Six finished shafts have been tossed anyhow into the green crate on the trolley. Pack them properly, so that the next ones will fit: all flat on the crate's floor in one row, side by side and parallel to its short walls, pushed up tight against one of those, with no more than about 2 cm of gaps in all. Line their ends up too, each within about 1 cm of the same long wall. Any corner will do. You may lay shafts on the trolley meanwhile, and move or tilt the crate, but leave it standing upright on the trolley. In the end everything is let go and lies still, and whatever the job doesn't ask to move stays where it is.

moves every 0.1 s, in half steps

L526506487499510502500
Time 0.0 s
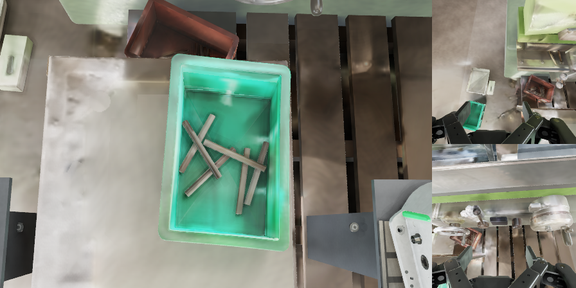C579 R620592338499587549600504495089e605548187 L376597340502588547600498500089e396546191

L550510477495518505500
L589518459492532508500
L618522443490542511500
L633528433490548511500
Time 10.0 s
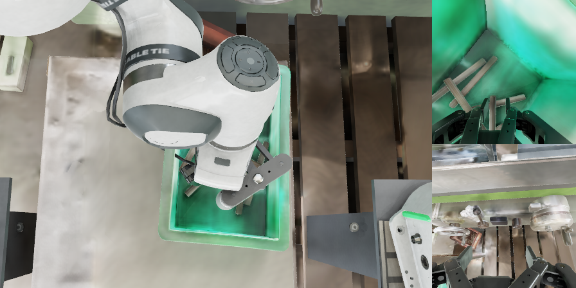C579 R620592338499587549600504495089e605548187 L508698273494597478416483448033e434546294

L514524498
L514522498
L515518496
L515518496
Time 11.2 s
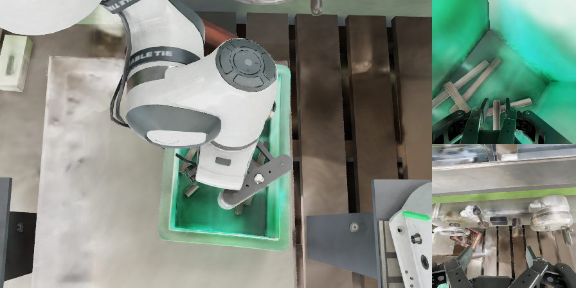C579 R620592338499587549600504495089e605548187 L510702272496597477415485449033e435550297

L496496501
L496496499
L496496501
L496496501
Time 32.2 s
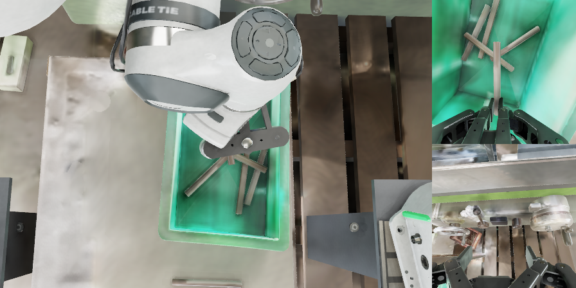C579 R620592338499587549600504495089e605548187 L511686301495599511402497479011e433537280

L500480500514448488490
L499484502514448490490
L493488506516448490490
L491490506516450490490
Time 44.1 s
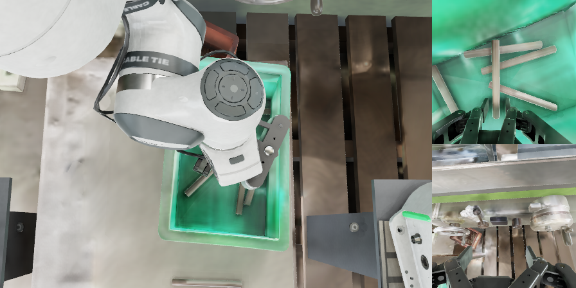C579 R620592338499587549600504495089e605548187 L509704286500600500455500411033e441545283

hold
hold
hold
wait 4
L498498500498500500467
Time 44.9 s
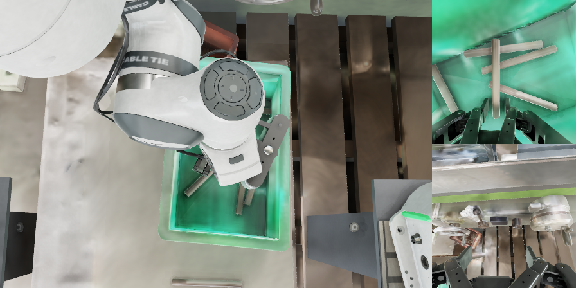C579 R620592338499587549600504495089e605548187 L509704286500600500455500411032e441545283

L498496500498500500467
L490492502498500500470
L485486504498502500479
L481478505500502500487
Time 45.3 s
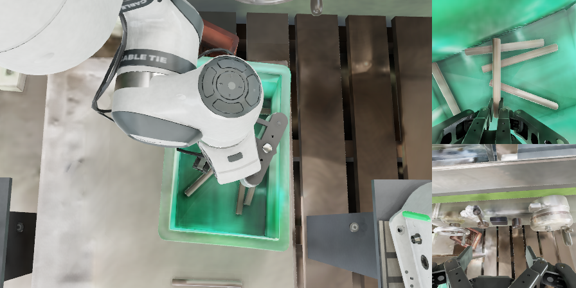C579 R620592338499587549600504495089e605548187 L508704287500600500456500410013e440545283

L479468505500502500487
L482460511503498497487
L486454518509492496490
L489452528516482492490
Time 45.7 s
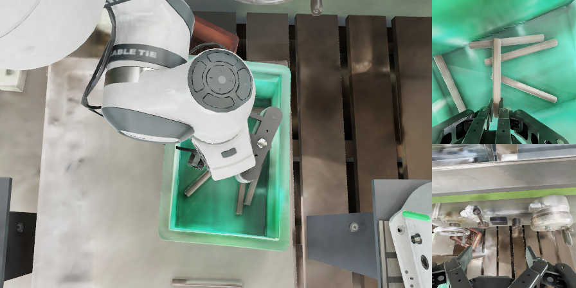C579 R620592338499587549600504495089e605548187 L506701289501600502458502409013e438542282

L487452536522476490490
L490458540527470491490
L495462538529468491490
L503470534529468493490
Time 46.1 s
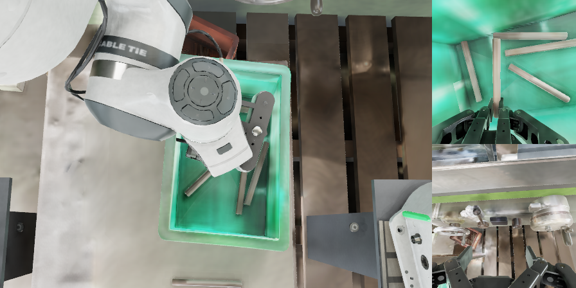C579 R620592338499587549600504495089e605548187 L504697296504599514472515405013e438539275

L510478530527470493490
L513484526521476495490
L515488525517480496490
L517490527517484496490
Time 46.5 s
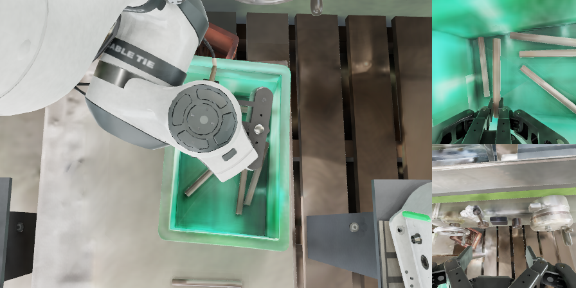C579 R620592338499587549600504495089e605548187 L504696298504597523484524404013e440538269

L518492530516484498490
L517496527514488498490
L517500525515488500490
L513502526515488502490
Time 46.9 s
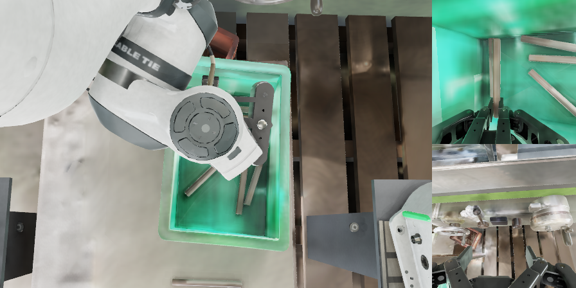C579 R620592338499587549600504495089e605548187 L505695300504596529491529405013e441538266

L512502522513492503490
L511502518511494503490
L510500516509498504490
L510500516507498504490
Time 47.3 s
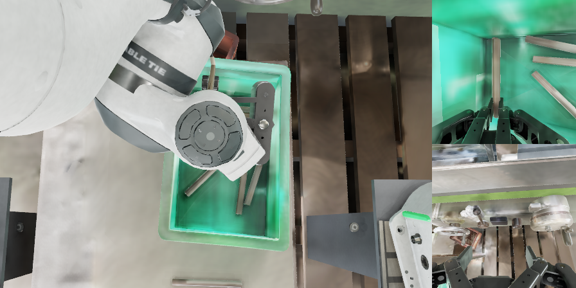C579 R620592338499587549600504495089e605548187 L506695301504595531494531405012e442539265

L510500516507500502490
L510498514507500502490
L509500510
L505500505
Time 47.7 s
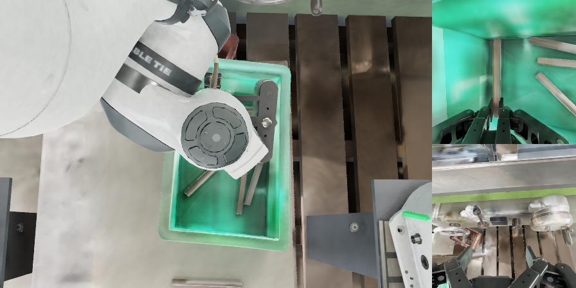C579 R620592338499587549600504495089e605548187 L507695303503594534494534406012e443539264

hold
hold
hold
hold
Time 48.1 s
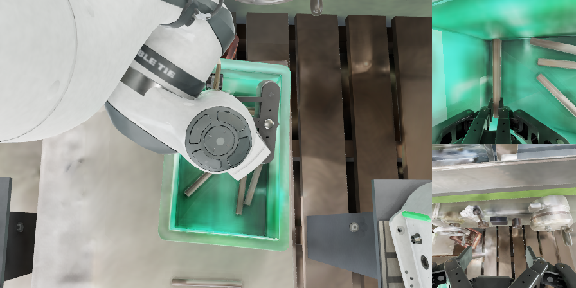C579 R620592338499587549600504495089e605548187 L507695303502594534494534406012e443540264

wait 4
L505510497
L509520496
L513526495
L517530494
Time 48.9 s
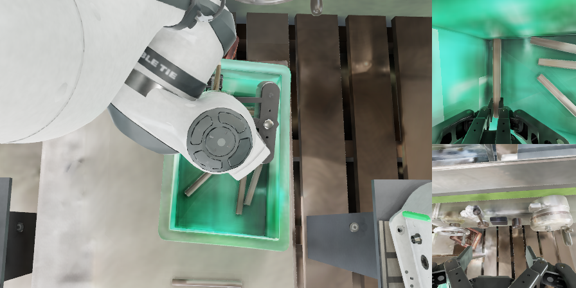C579 R620592338499587549600504495089e605548187 L507697303502594535494535406012e444541264

L519528495
L519526495
L517520496
L515520496
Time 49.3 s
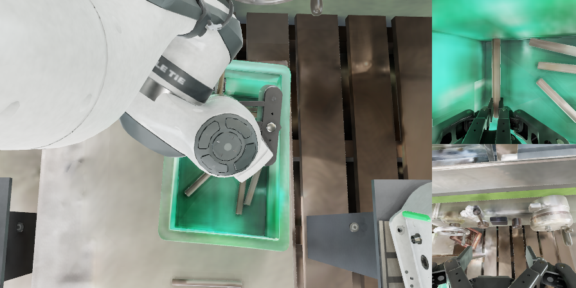C579 R620592338499587549600504495089e605548187 L508700303501594535494535407012e447543264

L513520495
L509518496
L505516497
L507512496
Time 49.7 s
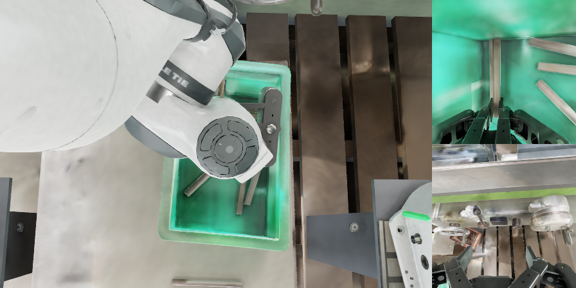C579 R620592338499587549600504495089e605548187 L508701303501594535493535407012e448544264

L507508496
L509506496
L509506496
L509506496
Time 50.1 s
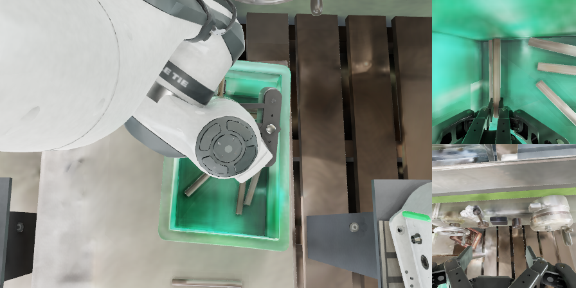C579 R620592338499587549600504495089e605548187 L509702303501594535494535407012e448545264

L507506496
L503504497
hold
hold
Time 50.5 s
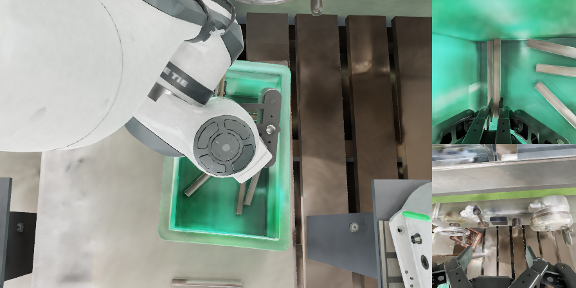C579 R620592338499587549600504495089e605548187 L509703302502594534494534406012e449545264

hold
hold
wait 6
L500498500500498500514
L498498500500498500507
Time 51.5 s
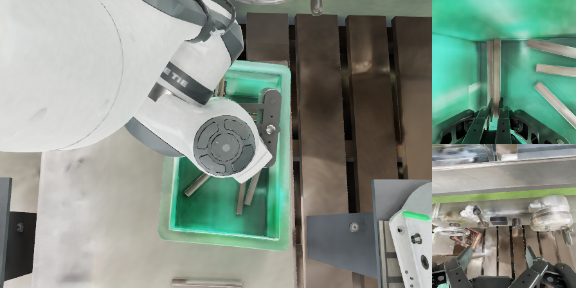C579 R620592338499587549600504495089e605548187 L509703302502594534494534406016e449545264

L494490501500498500507
L486484502
L482474501
L480464501
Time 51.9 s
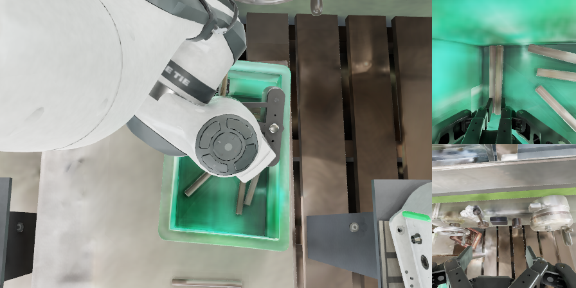C579 R620592338499587549600504495089e605548187 L511701302504594534494535406019e448545264

L477458491495490503514
L473458482491482504514
L469458469485470504511
L467460461479464505500
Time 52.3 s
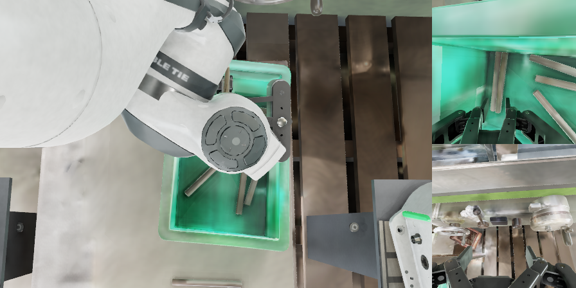C579 R620592338499587549600504495089e605548187 L513696300504595531505531405033e445542264

L468464455476460504500
L467470451476458502500
L472480447477456500500
L475490444477454500500
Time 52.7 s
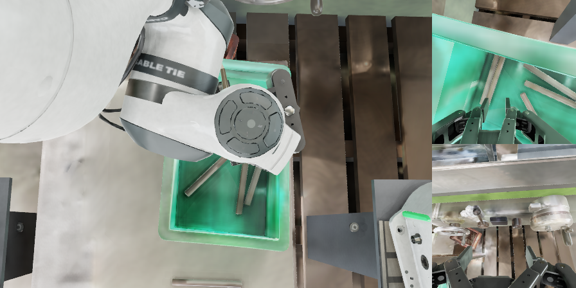C579 R620592338499587549600504495089e605548187 L514693294502598522526520406033e442539266

L477498444477452498500
L479504443479450497500
L478508446481452497500
L479510450482456494500
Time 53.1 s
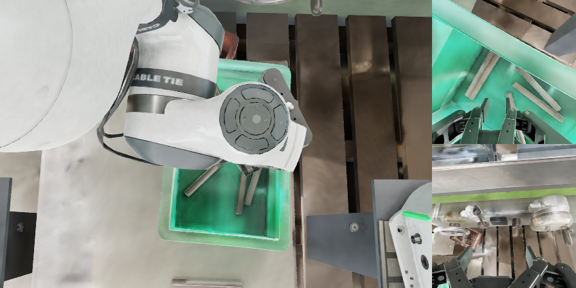C579 R620592338499587549600504495089e605548187 L515693288502599514547511412033e442539266

L480510455484464494500
L480512462486468495500
L479512468488472495500
L480514470489476497500
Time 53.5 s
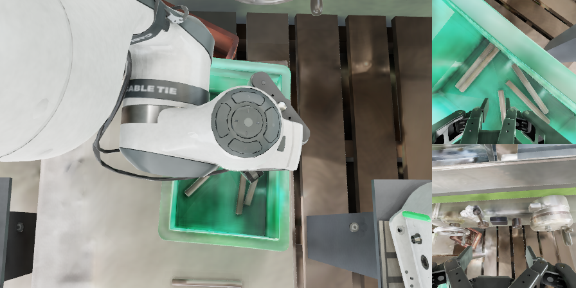C579 R620592338499587549600504495089e605548187 L515694284505599510559505420033e442539266

L480514472489478497500
L477514473489480499500
L475516473491480498500
L474514478491486498500
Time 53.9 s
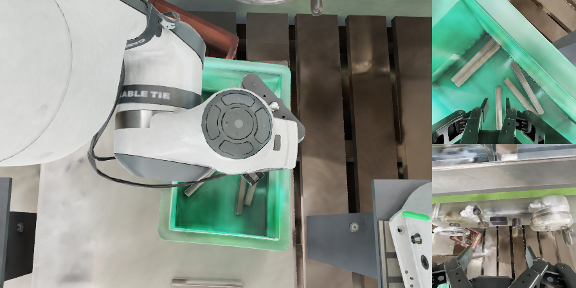C579 R620592338499587549600504495089e605548187 L515695282507599508566502425033e442539266

L477512481494490500500
L478510485494492501500
L480508487494494501500
L482508488495496503500
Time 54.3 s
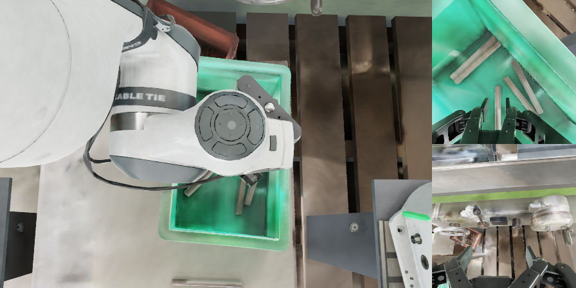C579 R620592338499587549600504495089e605548187 L514696281507599508568501426033e442539265

L481508488495496503500
L483506490
L488504493
L493500498
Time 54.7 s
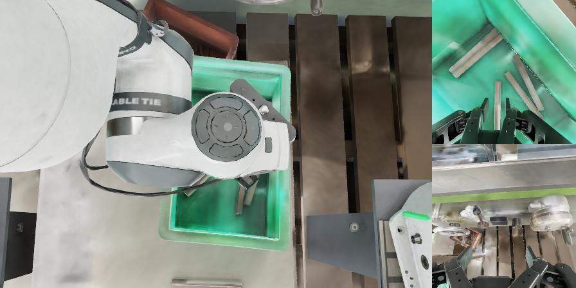C579 R620592338499587549600504495089e605548187 L512697279506600506570500428033e442539265

hold
L499498504
L499498504
hold
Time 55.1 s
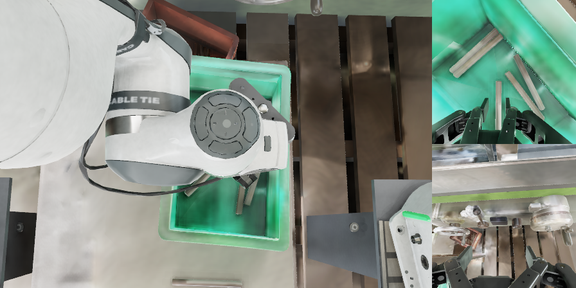C579 R620592338499587549600504495089e605548187 L512697280506600505569500427033e442539266

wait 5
L504510499
L508522498
L508526498
L510532498
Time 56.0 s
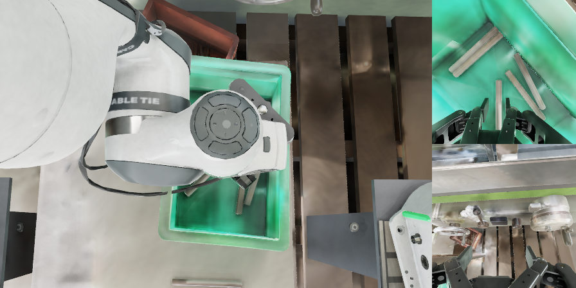C579 R620592338499587549600504495089e605548187 L511698279505600505569500427033e442539266

L512536499
L515534500
L515534500
L515532502
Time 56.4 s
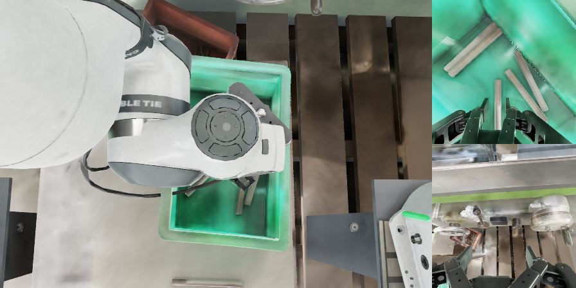C579 R620592338499587549600504495089e605548187 L511701279505600504568500427033e444541267

L509530504
L505526505
L506522507
L508516506
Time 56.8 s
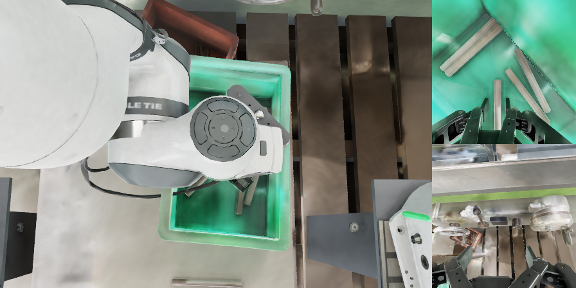C579 R620592338499587549600504495089e605548187 L511703278505600504568500427033e445542267

L508514506
L510512506
L510512506
L507510504
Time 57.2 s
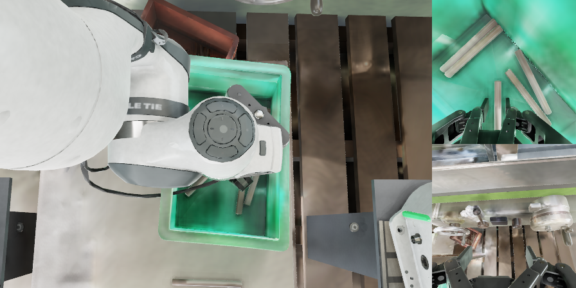C579 R620592338499587549600504495089e605548187 L511703279506600505568500427033e446543266

L507508502
L505506503
L502502501
hold
